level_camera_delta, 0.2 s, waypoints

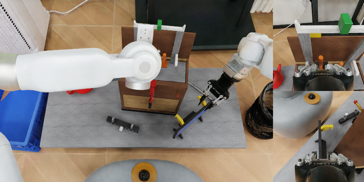R 259 894 354, -40 86 -32, -63 0 78, 28. L 35 701 480, 8 76 64, 99 -1 -12, 11. Camera 1233, 0 90 43, 100 0 0

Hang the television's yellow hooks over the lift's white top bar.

R500500500500500500501 L501510499500500501489
